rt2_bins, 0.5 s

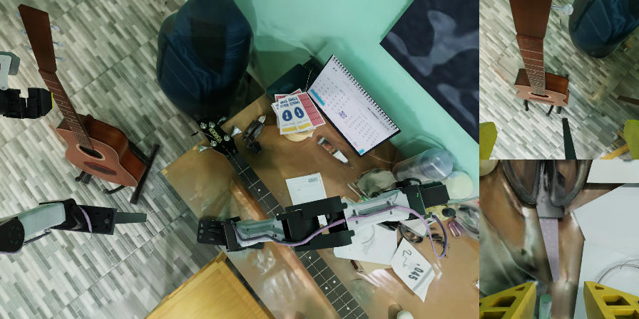R 103 -673 55, -16 -26 -95, -91 40 5, 35. L 275 268 297, 45 -3 -89, -1 -100 3, 94. Camera 53 -250 1044, 17 2 -99, 10 -99 0

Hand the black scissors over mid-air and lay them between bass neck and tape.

0 126 124 106 128 127 130 163 128 128 128 128 128 128 0
